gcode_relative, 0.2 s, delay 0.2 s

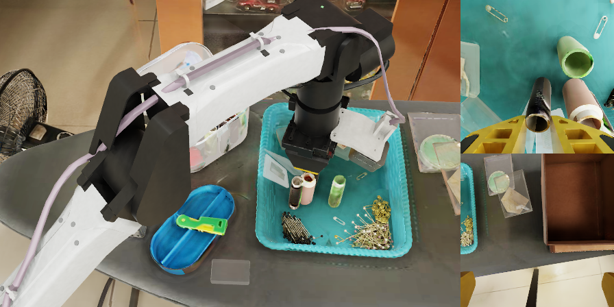R 275 -352 304, 47 1 -88, -1 -100 -1, 94. L 382 -26 67, 6 -5 -100, -98 18 -7, 16. Camera -124 -1 709, 60 12 -79, 18 -98 0

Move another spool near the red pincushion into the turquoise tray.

T1 G91 G1 X0.0 Y0.0 Z0.0 A0.0 B0.0 C0.0 S94.0
T2 G91 G1 X-0.4 Y0.3 Z0.1 A0.0 B0.0 C0.0 S11.2
